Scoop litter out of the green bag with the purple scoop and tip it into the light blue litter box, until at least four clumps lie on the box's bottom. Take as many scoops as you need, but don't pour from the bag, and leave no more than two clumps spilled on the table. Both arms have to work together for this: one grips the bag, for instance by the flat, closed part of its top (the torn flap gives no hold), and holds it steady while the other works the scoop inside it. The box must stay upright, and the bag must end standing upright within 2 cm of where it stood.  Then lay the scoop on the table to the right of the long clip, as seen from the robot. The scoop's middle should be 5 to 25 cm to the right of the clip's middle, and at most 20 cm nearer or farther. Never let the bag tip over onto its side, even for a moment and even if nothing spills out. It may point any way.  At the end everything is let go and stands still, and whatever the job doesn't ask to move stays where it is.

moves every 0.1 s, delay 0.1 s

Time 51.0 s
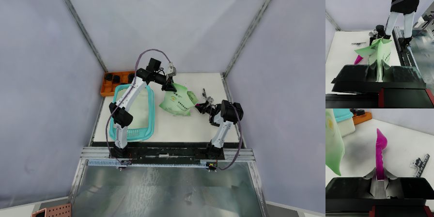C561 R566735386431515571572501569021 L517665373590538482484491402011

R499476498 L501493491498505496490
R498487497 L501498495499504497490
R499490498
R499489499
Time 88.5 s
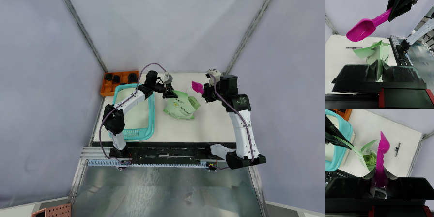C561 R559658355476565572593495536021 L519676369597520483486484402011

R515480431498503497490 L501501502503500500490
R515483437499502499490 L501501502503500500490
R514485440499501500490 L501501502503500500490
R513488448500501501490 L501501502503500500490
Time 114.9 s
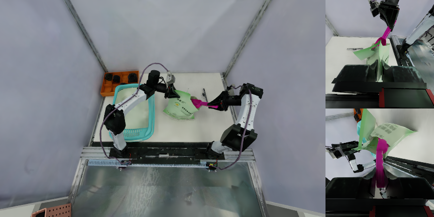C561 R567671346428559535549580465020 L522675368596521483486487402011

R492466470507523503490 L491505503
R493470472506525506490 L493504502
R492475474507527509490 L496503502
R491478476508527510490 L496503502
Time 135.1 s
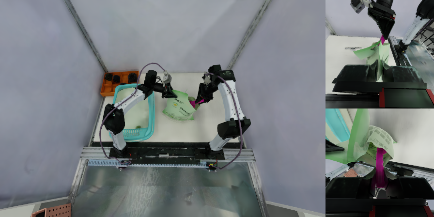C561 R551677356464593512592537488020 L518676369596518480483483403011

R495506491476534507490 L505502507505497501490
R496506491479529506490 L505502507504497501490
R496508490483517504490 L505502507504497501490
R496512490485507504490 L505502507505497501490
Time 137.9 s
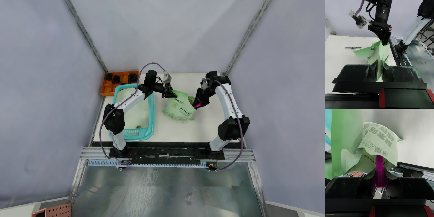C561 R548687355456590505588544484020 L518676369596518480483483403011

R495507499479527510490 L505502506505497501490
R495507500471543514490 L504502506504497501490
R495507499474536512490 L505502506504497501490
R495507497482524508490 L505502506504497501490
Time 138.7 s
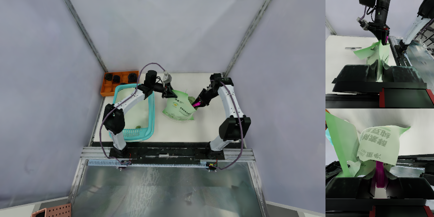C561 R547686357447585506569546444020 L518676369596518480483483403011

R498507494495500500490 L505502506504497501490
R498507495496499500490 L505502506505497501490
R498507495496498500490 L504502506505497501490
R498507495496498500490 L504502506505497501490
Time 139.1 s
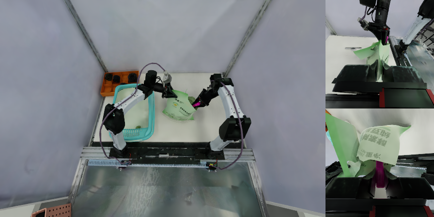C561 R546686356447585506567546442020 L518676369596518480483483403011

R498507495496498500490 L505502506504497501490
R498506495496498500490 L505502506504497501490
R498507495496498500490 L505502506504497501490
R499507496489510503490 L505502506505498501490
R499508496483521506490 L505502506505497501490
R499508497484520506490 L505502506505497501490
R498508497488513504490 L504502506505497501490
R498507498498496499490 L504502506505498501490
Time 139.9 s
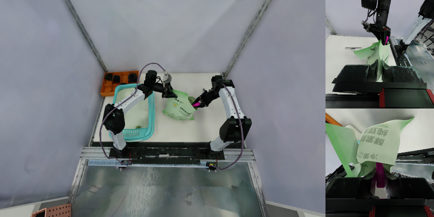C561 R546686356442581506555545430021 L518676369596518481484483403011

R499508497507483495490 L504502506505498501490
R498508496518465491490 L505502506505498501490
R497508496527450488490 L505502506505498501490
R497508497531446487490 L505502506505498500490
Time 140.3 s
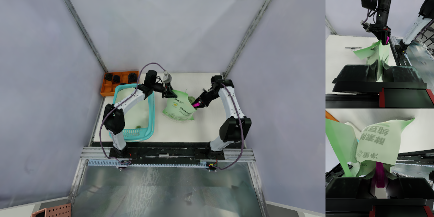C561 R545687355443582504563547439020 L518676369596518481484483403011

R498508500531447488490 L505502506505498500490
R499508505525461493490 L505502506505498500490
R498507509518473496490 L505502506505498500490
R497507512505495501490 L505502506505498500490
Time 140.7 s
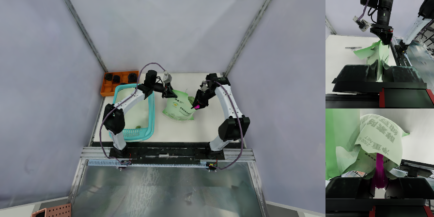C561 R546687352451587500585548479021 L518676369596519481484483403011

R497506514495511504490 L505502506505498500490
R496506514495512505490 L505502506505498500490
R497506514496510504490 L505502506505497500490
R497507513499505503490 L505502506505497500490
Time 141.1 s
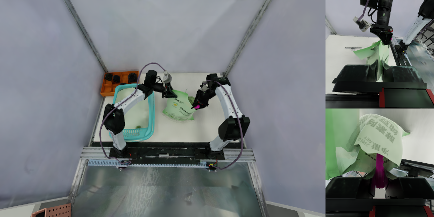C561 R545687352449586500583549474020 L518676369596519481484483403011

R497507512 L505502506505498500490
R498507512 L505502506505498500490
R498507512 L505502506505498500490
R498507512 L505502506505498500490
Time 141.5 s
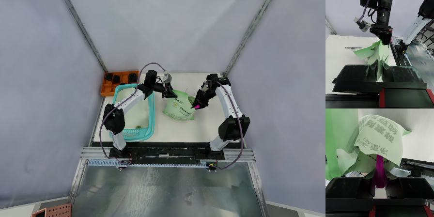C561 R545687352448585500582550471020 L518676369596519481484483403011

R498507512 L505502506505498500490
R498507512 L505502506505498500490
R498507512 L505502506505498500490
R498507512 L505502506505498500490
R498507512 L505502506505498500490
R498507512 L505502506505498500490
R499506512495512503490 L505502506505497500490
R501505513487525505490 L505502506505497500490
R501506513483532506490 L505502506505498500490
R501506513482533506490 L505502506505498500490
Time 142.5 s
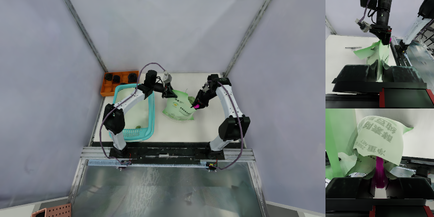C561 R545687353445583500575550457020 L518676369596519481484483403011

R501506511484529505490 L505502506505498500490
R502507510486525503490 L505502506505498500490
R503508509491517501490 L505502506505498500490
R503509508495510499490 L505502506505498500490
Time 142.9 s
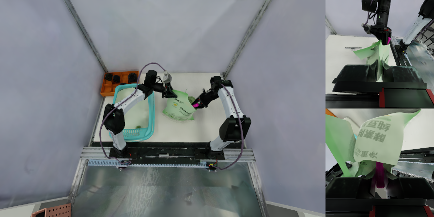C561 R543686355438578503556547431020 L518676369596519481484483403011

R503509507505496496490 L505502506505498500490
R502510506513484493490 L505502506505498500490
R501510505524467490490 L505502506505498500490
R500509505535452487490 L505502506505498500490
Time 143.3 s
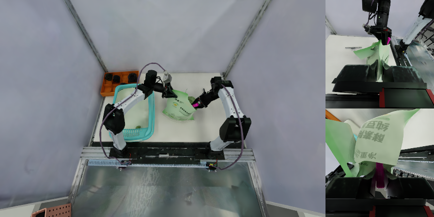C561 R543686355437578503555547431020 L518676369596519481484483403011

R499509507538447487490 L505502506505498500490
R499510508539447488490 L505502506505497500490
R498510510531460492490 L505502506505497500490
R496509513523471496490 L505502507505497500490
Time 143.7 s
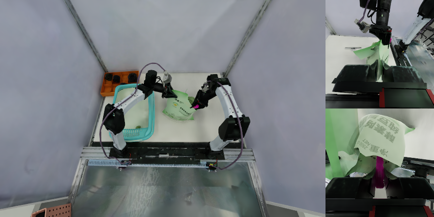C561 R544687352446584500580552470021 L518676369596518480483483403011

R495509516510490501490 L505502507505497500490
R494509518501504504490 L505502507505497500490
R493509519489523508490 L505502507505497500490
R494509520478539511490 L505502507505497500490
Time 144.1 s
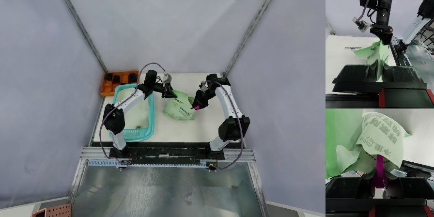C561 R545688352447585500583552478021 L518676369596518480483483403011

R494510520474545512490 L505502506505497500490
R495509520474544511490 L505502506505497500490
R495509518484530506490 L506502506505497500490
R497510517492518502490 L506502506505497500490
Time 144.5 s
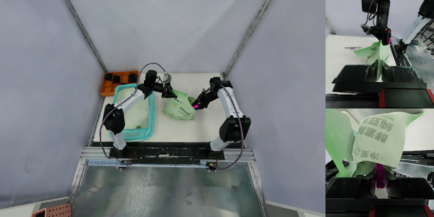C561 R543687353436576501558550436021 L518676369596518480483482403011

R499511516505500497490 L506502506505497500490
R500511515515486493490 L506502506505497500490
R501510511527469489490 L506502506505497500490
R502508507536456485490 L506502506505497500490
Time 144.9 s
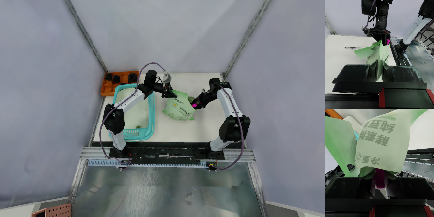C561 R541688356433574503554551433021 L518676369596518480484482403011

R502507506540452485490 L505502506506498500490
R501507508541452486490 L505502505506498500490
R500507508531464491490 L506502506506498500490
R501505507520476494490 L505502506505497500490
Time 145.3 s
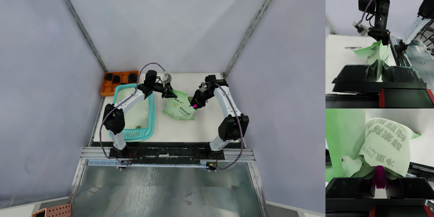C561 R541690355441581502578558475021 L518676369596518480483482403011

R503503507504497498490 L506501506505497500490
R502502509493513502490 L506502506505497500490
R501502509492514502490 L506502506505497500490
R502502509494511501490 L506502506505497500490
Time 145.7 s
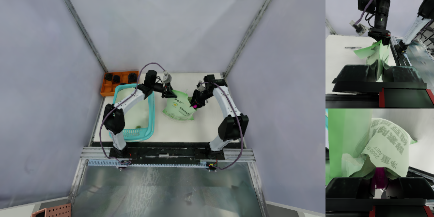C561 R541690355442581502580558482020 L518676369596518480483482403011

R502503508497506500490 L506502506505497500490
R503503508499503500490 L505502506505497500490
R503504507 L505502506505497500490
R503504507 L506502506505497500490
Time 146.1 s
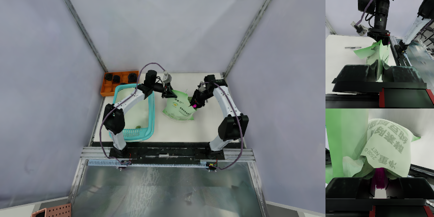C561 R540690355441580502577558474020 L518676369596518480483482403011

R503503507 L506502506505497500490
R502503506 L506502506505497500490
R502503506 L506502506505497500490
R502503506 L506502506505497500490
R503503507 L506502506505497500490
R503503506 L506502506505497500490
R502503506 L505502506505497500490
R502503506 L506502506506498500490
R502503506502500498490 L506502506506498500490
R503503506502500498490 L506501506506498500490
R503504507493512501490 L506501506505497500490
R503504508485524504490 L506501506505497500490
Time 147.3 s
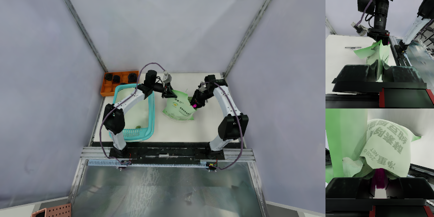C561 R540690355440580502576558472020 L518676369596518480484482403011

R502505508480531506490 L506501506505498500490
R502504507478532506490 L506502506506498500490
R502504506481529504490 L506501506506498500490
R502505505483525502490 L506502506505498500490
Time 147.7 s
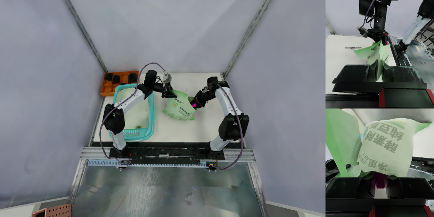C561 R540690357433574504560557444020 L518676369596519480484482403011

R502506503488518500490 L506501506505498500490
R501507501492512499490 L505502506505498500490
R500507500507492494490 L505502506505498500490
R500508499521475490490 L505502506505498500490
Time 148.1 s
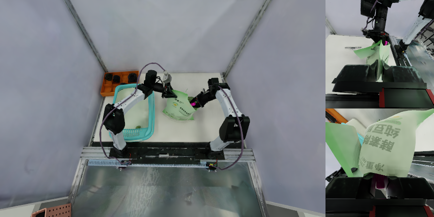C561 R539689359431572507547552429020 L518676369596518480484482403011

R499508498533460486490 L506501506506497500490
R497507499541450483490 L505502506506497500490
R496507501534460486490 L506502506506498500490
R497507503524473491490 L506502505506498500490
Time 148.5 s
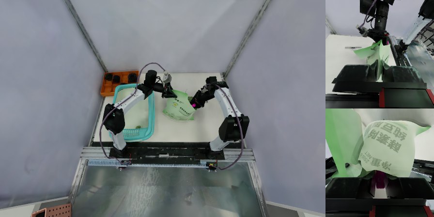C561 R538690357436577505569560459020 L518676369596519481484482403011

R502505504504499498490 L505501505506498500490
R503504504488518504490 L505501505505498500490
R502504505477531508490 L505502505505498500490
R501505505470539510490 L506502505505498500490
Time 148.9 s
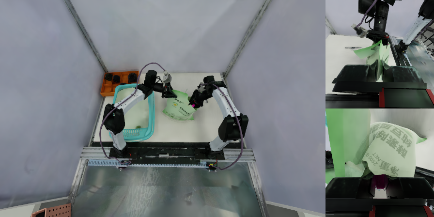C561 R538691357436577506571562466021 L518676369596519481484482403011

R499505504476531507490 L505502506505498500490
R498507503482521505490 L505502506505498500490
R496509500498500499490 L504502506505498500490
R496511498511483494490 L504502506505498500490
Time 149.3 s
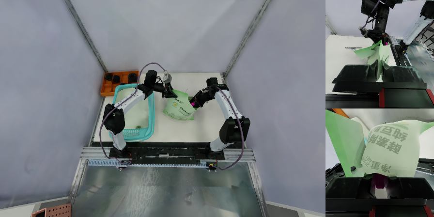C561 R537689360433573512553559439021 L518676369596518481484483403011

R495511496521469490490 L504502505505498500490
R493511496529460487490 L504502505505498500490
R493510498523468490490 L504502504505498500490
R493509500518477493490 L505502504505499500490
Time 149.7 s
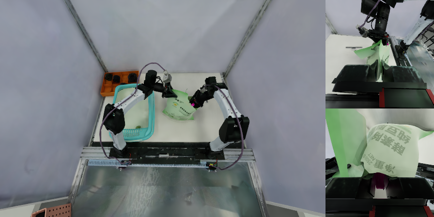C561 R537691358435576509566562458021 L518676370597519482485482403011

R494508503506493498490 L505502504506499500490
R494507505497504502490 L505502504506499500490
R494507505496505502490 L505502504505498500490
R494507505496504501490 L505502504505498500490
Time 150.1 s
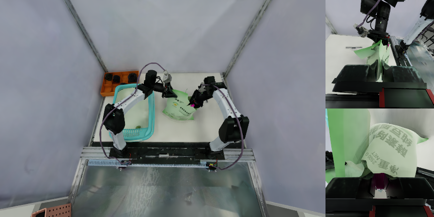C561 R537691358436576508570562466021 L518676370597519482485482403011

R494507504 L505502504505498500490
R495507504 L505502504505499500490
R495508504 L505502504505499500490
R495508504 L505502504506499500490
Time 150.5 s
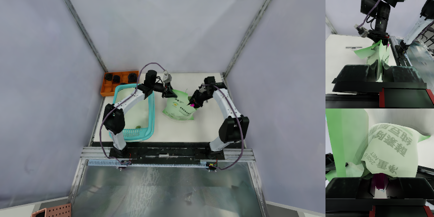C561 R537691358436576509569562462020 L518676370597519482485482403011

R495508504 L505502504505498500490
R495508504 L505502504505498500490
R495508504 L505502504505498500490
R495508504 L505502504505499500490
R495508504 L505502504505499500490
R495508504 L505502504506499500490
R495508504 L505502504505499500490
R498507503502498501490 L508500503506499502490
R501505502503497503490 L511499502506499503490
R507504501505497506490 L520496500507499506490
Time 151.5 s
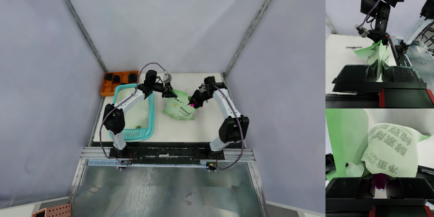C561 R537691358435576509568562462020 L518676370596519482485482403011

R513501499507496508490 L527493497508499509490
R518500496509495511490 L535491493509499511490
R520499495510494512490 L538491491510499513490
R520498494511493512490 L538492489511500513490
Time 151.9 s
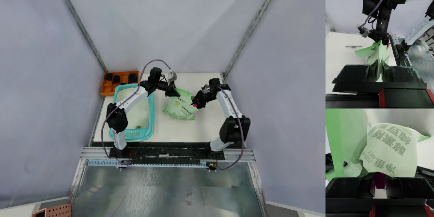C561 R542691357429569511561569462020 L524674370595527483487482402011

R519498493512492511490 L536494488511501513490
R515498494512492508490 L529497489510501510490
R510498495512491506490 L523499491509502508490
R509496496514489507490 L515501494508502505490
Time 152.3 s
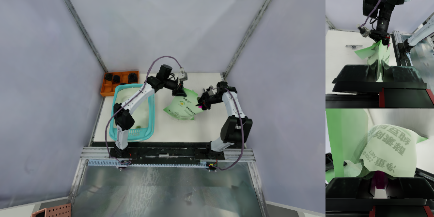C561 R549691355422561514554577467020 L533671367591539485490485402011

R510494496516488510490 L510502497507502503490
R512490498515488511490 L500504500506502499490
R512485499514489511490 L492506502504502496490
R514481501510492509490 L483508505502502494490
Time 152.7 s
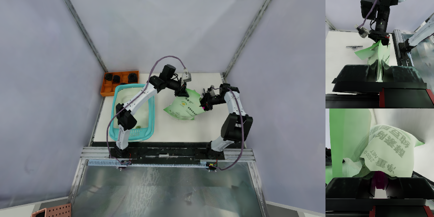C561 R553692355417555513552583479020 L536670366590541486490488401011

R516478500508495506490 L477508506501501493490
R517476497506497505490 L475510508499501493490
R516473493504497505490 L476510508499501493490
R514470488503499504490 L478511508498501493490
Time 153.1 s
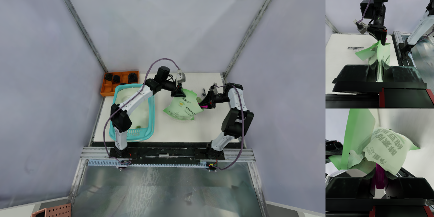C561 R558690357415550513549586487020 L530672367593534485488489401011

R512469484502501503490 L478511508498501493490
R510465480501506499490 L479511508498501493490
R508462477500509495490 L480511507498500493490
R504453472500513493490 L485509505499500495490
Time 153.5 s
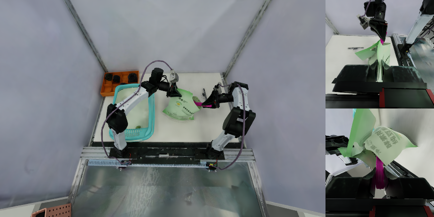C561 R563687356415550516548587486021 L524674369595526484487488402011

R503448470500515491490 L488508503500500496490
R504447468500518493490 L493506503
R505450468500520495490 L495505502
R502454467499522497490 L495505501501500499490
